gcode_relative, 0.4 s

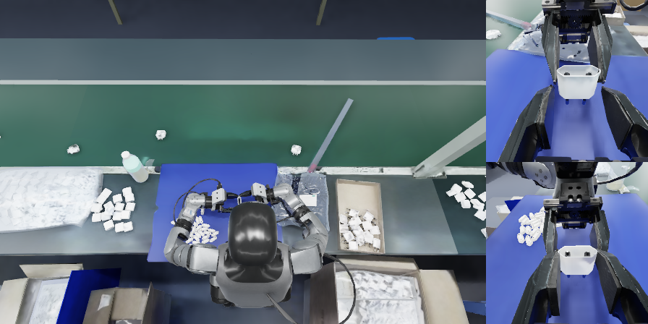R 250 39 86, -10 95 -28, 99 10 -2, 33. L 249 51 67, 8 -96 -27, -100 -8 -1, 46. Camera -125 38 1122, 47 -1 -88, 0 -100 1

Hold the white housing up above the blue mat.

T1 G91 G1 X-0.2 Y0.2 Z1.2 A0.2 B0.3 C-0.3 S17.6
T2 G91 G1 X-1.8 Y19.8 Z5.9 A0.5 B-1.6 C0.5 S45.7
